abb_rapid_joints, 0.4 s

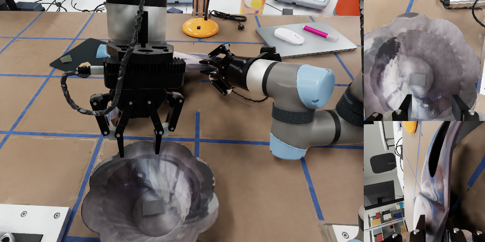R joints 99 -45 134 -245 -57 84, 507 -14 87, 67 66 -34, -33 -15 -93, 22. L joints -117 -79 -125 -87 83 136, 168 98 153, -39 5 -92, -27 95 16, 51. Camera -68 11 481, 68 5 -73, 6 -100 -1
T_ROB_R: MoveAbsJ [98.8,-45.4,133.9,-245.4,-56.6,84.0], vmax, fine, tool0;
T_ROB_R: g_MoveTo 21.9;
T_ROB_L: MoveAbsJ [-117.2,-78.8,-125.3,-87.5,83.0,136.1], vmax, fine, tool0;
T_ROB_L: g_MoveTo 51.2;

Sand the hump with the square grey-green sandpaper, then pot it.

T_ROB_R: g_MoveTo 0.3;
T_ROB_L: MoveAbsJ [-92.6,-80.3,-123.9,-81.7,82.2,134.5], vmax, fine, tool0;
T_ROB_L: g_MoveTo 50.6;
